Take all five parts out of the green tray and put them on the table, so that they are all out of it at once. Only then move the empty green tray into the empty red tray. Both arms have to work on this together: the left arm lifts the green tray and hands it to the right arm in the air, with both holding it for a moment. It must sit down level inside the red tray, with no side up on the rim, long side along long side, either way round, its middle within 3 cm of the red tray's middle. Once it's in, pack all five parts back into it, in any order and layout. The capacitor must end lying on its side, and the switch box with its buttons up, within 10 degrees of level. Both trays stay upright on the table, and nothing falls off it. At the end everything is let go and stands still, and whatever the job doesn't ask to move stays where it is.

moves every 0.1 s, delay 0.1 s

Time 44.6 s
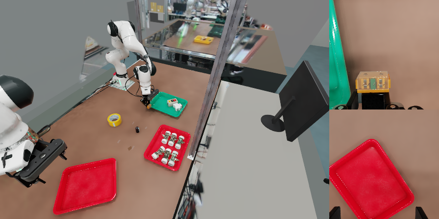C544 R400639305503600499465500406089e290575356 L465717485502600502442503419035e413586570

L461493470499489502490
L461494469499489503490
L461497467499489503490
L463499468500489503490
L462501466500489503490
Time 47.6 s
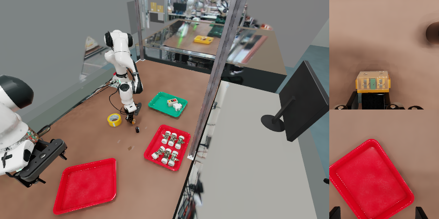C544 R400639305503600499465500406089e290575356 L431737455500600501485501401039e410601548

L500500501500500500520
L500500501500500500507
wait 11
L500480500
L500460500
L502439502500497500500
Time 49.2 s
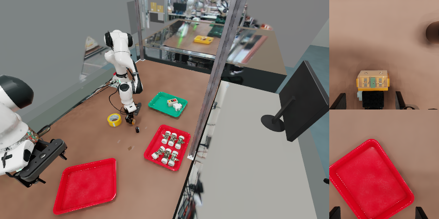C544 R400639305503600499465500406089e290575356 L431736455500600500485500401063e410600549

L502424505501495501500
L514428516501492502505
L526439526501490503505
L534463532500490503507
L537483536500491504500
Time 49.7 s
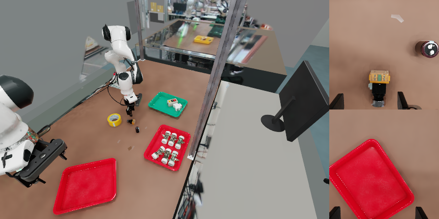C544 R400639305503600499465500406089e290575356 L438714457503600500492501400068e406591557

L533495536501493504500
L531499534500494505500
L530498531500495504500
L530496528499496504500
L532494528498496503500
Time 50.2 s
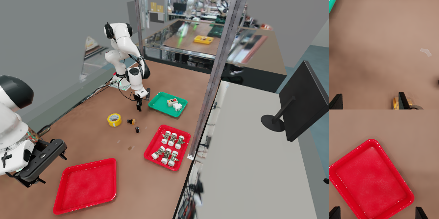C544 R400639305503600499465500406089e290575356 L453713469503600502503502400071e409588563

L532493528498496503505
L531493528498496503500
L531493528498496503507
L532494527498496503500
L531494526497496504500
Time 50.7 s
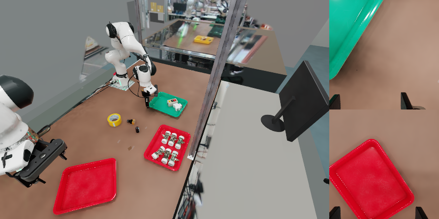C544 R400639305503600499465500406089e290575356 L468712480503600503510503401077e412588566

L532495526497496504500
L533495526497496503500
L532494525498496503500
L532494524498496503500
L533494523497496503500
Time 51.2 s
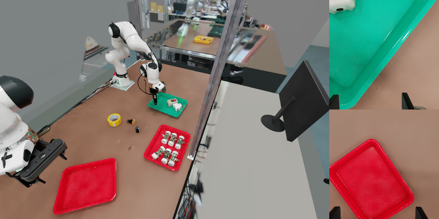C544 R400639305503600499465500406089e290575356 L482712491502600503518503402078e415588570

L533494522497497503500
L535495521497496503506
L537496521497496503506
L536497519497496504506
L537499519498497504500
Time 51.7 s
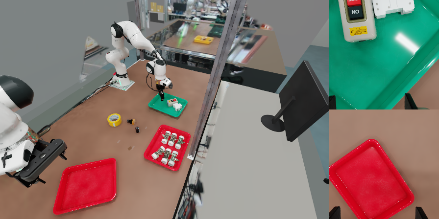C544 R400639305503600499465500406089e290575356 L496711502503600503525502403084e418588572

L537501517498497504500
L534502514498497504500
L527503509498498505500
L521507505498498505505
L517509502498499505505
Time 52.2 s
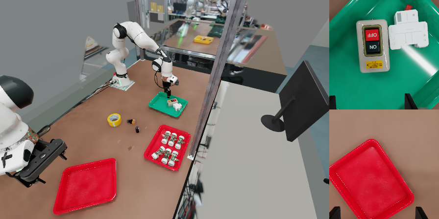C544 R400639305503600499465500406089e290575356 L509711511503600503531502405084e422589574

L514511500498499504505
L512511500497499504500
L511509499497499504500
L510508498497499504500
L511507498497500503500
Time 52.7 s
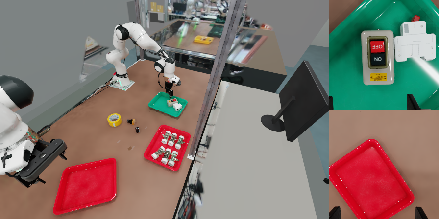C544 R400639305503600499465500406089e290575356 L512714514502600503534502406089e425591573

L511507497497500503500
L511507497497500503500
L509505496497500503500
L507504494497501503500
L505503493496501503500
